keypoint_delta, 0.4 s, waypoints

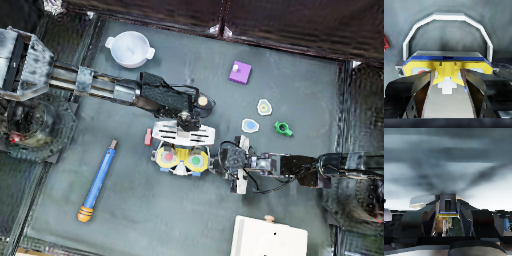R 67 705 89, -80 59 11, -14 0 -99, 26. L -20 677 118, -2 97 -24, 99 0 -11, 36. Camera 727, 1 96 27, 100 -1 0

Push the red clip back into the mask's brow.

R500500500496500474503500525 L477456509509502513500504514
